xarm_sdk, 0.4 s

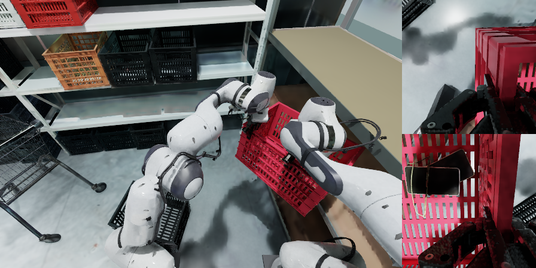R 359 -286 896, -3 1 -100, -65 76 2, 13. L 527 -144 896, -1 0 -100, 66 -76 -1, 14. Camera -129 78 1607, 68 3 -73, 3 -100 -1
right.set_servo_cartesian([358.8, -286.3, 896.0, 178.7, -1.0, -139.2])
right.set_gripper_position(130)
left.set_servo_cartesian([527.1, -144.0, 895.6, -179.6, 0.1, 41.0])
left.set_gripper_position(136)

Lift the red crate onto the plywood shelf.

right.set_servo_cartesian([361.7, -292.9, 891.9, 180.1, 0.0, -140.4])
right.set_gripper_position(2)
left.set_servo_cartesian([531.8, -151.7, 891.2, -180.0, 0.2, 39.6])
left.set_gripper_position(4)
